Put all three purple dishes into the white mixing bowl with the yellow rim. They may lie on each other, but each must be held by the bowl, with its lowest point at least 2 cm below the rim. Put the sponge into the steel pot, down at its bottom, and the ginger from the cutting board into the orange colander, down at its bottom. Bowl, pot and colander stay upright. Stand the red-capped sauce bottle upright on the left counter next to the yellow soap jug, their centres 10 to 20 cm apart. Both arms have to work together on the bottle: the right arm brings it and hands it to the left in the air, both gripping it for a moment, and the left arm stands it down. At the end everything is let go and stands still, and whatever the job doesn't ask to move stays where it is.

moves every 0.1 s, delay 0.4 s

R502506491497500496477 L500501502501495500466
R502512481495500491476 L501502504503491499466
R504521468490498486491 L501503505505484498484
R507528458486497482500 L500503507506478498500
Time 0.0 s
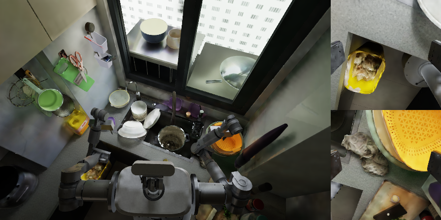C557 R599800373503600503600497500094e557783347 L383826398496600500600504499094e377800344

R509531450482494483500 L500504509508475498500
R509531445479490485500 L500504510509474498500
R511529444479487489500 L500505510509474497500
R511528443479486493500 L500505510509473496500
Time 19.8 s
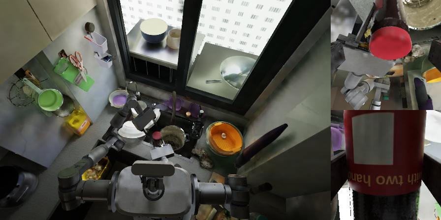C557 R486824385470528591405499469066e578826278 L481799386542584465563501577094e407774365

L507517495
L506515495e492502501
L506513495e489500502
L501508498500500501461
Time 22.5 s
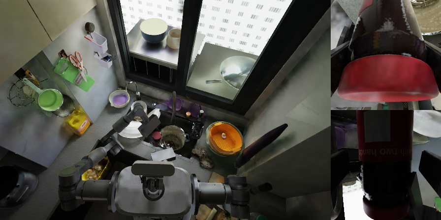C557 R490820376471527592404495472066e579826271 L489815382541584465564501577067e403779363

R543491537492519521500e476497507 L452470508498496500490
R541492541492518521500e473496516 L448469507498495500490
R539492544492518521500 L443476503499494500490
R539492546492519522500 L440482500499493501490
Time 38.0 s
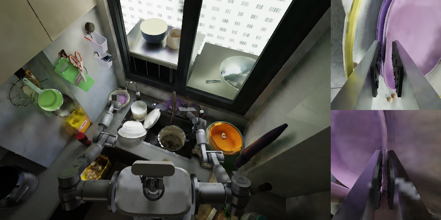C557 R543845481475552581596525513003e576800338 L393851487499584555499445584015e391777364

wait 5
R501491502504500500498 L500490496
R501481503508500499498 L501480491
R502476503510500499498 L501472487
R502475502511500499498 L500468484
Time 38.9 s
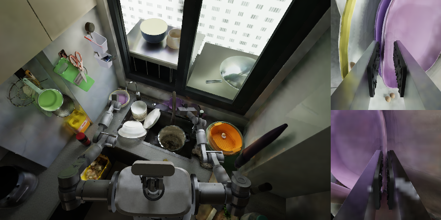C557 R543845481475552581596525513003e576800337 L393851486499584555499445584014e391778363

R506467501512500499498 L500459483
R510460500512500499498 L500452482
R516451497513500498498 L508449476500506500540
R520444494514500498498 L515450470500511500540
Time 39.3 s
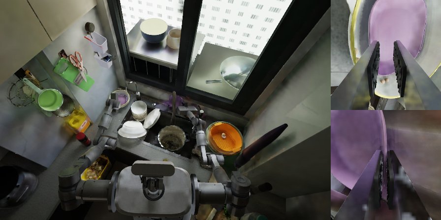C557 R543835483476541588596521517003e577803334 L393838482499583555499445583014e391782360

R532454482507501497498 L527463461500519500528
R541465473500501496498e505512480 L536473456500526500507
R539483461491500497498e501511481 L540484453500527499500
R533496451485500498498 L542488453500526500500
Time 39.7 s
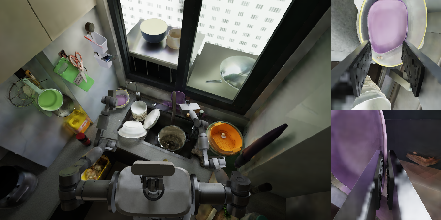C557 R549814481476524594597514521003e580807329 L396817472504583555505445583054e390786357

R516513445482499500498 L544492453500526500500
R500524443480497503498 L544492453499526500500
R489530444477498503498 L544493453499526500500
R485530446476500503498 L544493453500526500500
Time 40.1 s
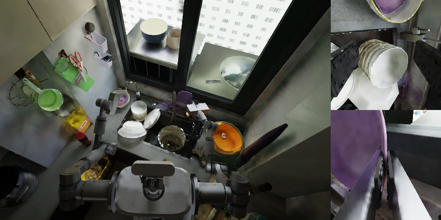C557 R562804468477531592597512520003e583811322 L410808455522583551533444576060e389791354

R479530448475502502498e472495503 L545494453500526500500
R476530449473503501498e467491507 L545494453500526500500
R470526450473503502498 L545495453500527499500
R469525451473504501498 L545495453500528499500
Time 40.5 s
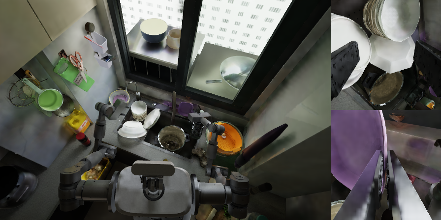C557 R560816441473561574596523516003e580813319 L430805431541584536563445555060e390794351

R466521451473504501498 L546497453500528500500
R463516451474504502498 L547500454500528500500
R460507452477503503498 L544505460500526500500
R458501452479502505498 L540509465500524500500e504497504
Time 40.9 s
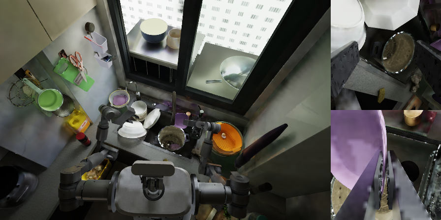C557 R550828422474582550595530501003e570810322 L446803413552583519578445529060e393795350

R456489456486500510498 L529508475499518500500e497496505
R456478460491499513498e483498491 L519507483499512500500
R460474466495499514498e489501490 L509503492500506500500
R465473472499498514498 L503500498
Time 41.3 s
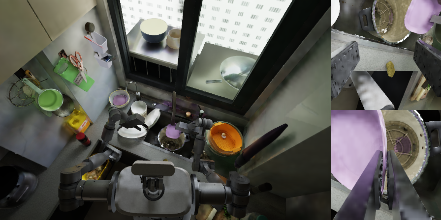C557 R533833401471594518594532485003e559805325 L465804395555583498583445496060e399794351

R474480479500498511498 Le488497504
R482487485499499507498 Le485497504
R492494493499500503498e506504499 L498501501
R498498498e510505502
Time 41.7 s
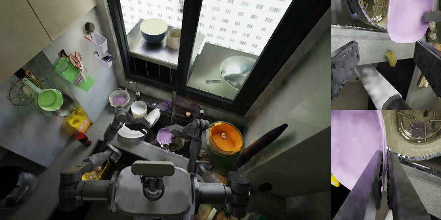C557 R514823384452587507585549482003e551803322 L472806388554583489582445484060e398793352

hold
hold
hold
hold
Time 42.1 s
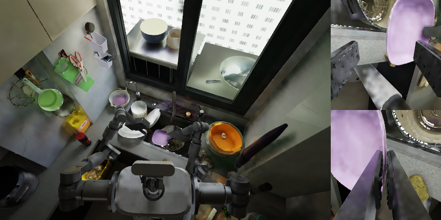C557 R509820381446584506582554482003e549804319 L472806388554583488582445484060e396793353

hold
hold
hold
L506507499501501499464
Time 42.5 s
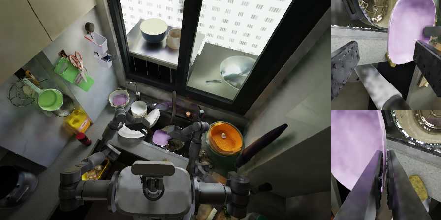C557 R509820381446584506582554482003e550804320 L472806388554583489582445484060e396793353

L512514499501501499464
L515519499501501499482
L517520499502502498500
L514518498e495505496
L511515498e493502499
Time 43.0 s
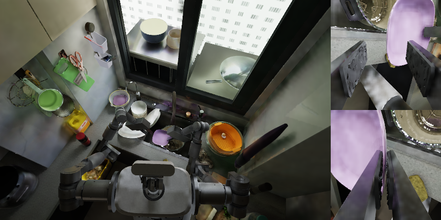C557 R509820381446584506582554482003e550804320 L473808388555583489581444483036e396793352

L508514498
L508513498
L505507499500501500475
L502502500500501500475
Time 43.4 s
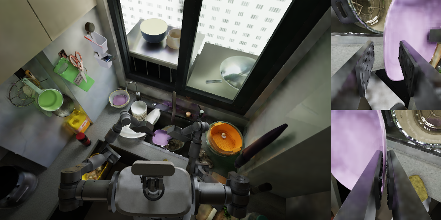C557 R509820381446584506582554482003e550804320 L480815388556582489580443480026e396797349

L500500500500500500493
hold
hold
hold
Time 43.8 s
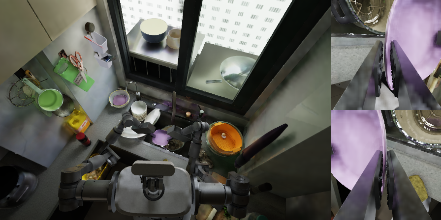C557 R509820381446584506582554482003e550804320 L482820387556582489580443479005e396798348

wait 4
R500500500500500500524
R500500500500500500524
R500500500500500500511
hold
hold
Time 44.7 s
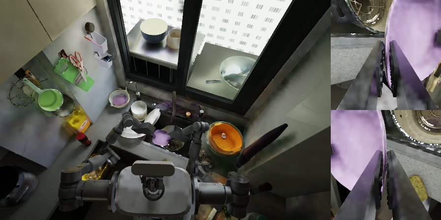C557 R509820381446584506582554482009e550804320 L482820387556582489580443480005e396798348

hold
R506491500
R512481499
R512486489503498495540 L492500509500496500496
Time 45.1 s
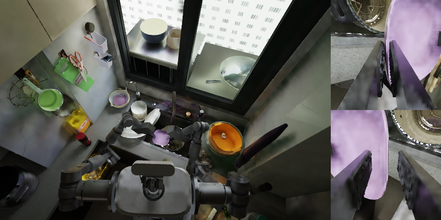C557 R509820381446584506582554482026e550804320 L482820387556582489580443480005e396798348

R509495480505496489540e515506504 L484501517500492500496
R500517464505491483527e515513492 L471501530500485501496e478500500
R494534454505486479506 L462501539500481501496e476500499
R490540449503484478500 L456503545500479501496
R491540449501483479500 L454503547500477500496
